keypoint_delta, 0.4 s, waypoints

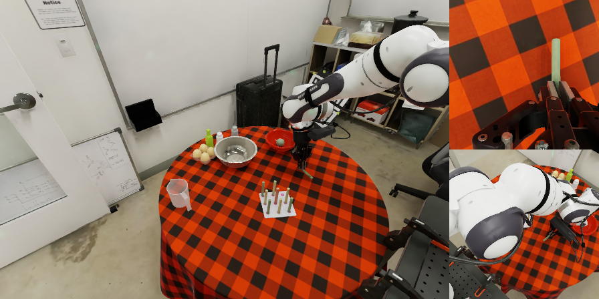R 310 663 693, 5 92 -40, -79 -21 -57, 8. Camera 709, -3 62 78, 100 4 0

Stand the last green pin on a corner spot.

R510469473442503508466499509
